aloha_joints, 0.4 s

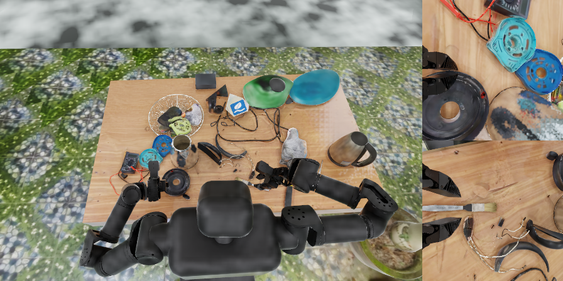R joints -58 -89 76 -143 -57 50 16, 293 -223 73, 18 40 -90, 91 -41 0, 38. L joints 17 49 6 -133 109 60 70, 326 283 32, 43 0 -90, 2 -100 1, 5. Camera -88 49 1253, 48 -3 -88, -5 -100 1
[0.294, 0.848, 0.112, -2.319, 1.903, 1.052, 1.226, 0.06, -1.012, -1.548, 1.323, -2.499, -0.998, 0.878, 0.282, 0.40]

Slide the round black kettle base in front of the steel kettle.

[0.043, 0.931, -0.084, -2.243, 1.809, 1.230, 0.986, 0.00, -1.012, -1.548, 1.323, -2.499, -0.998, 0.878, 0.282, 0.41]
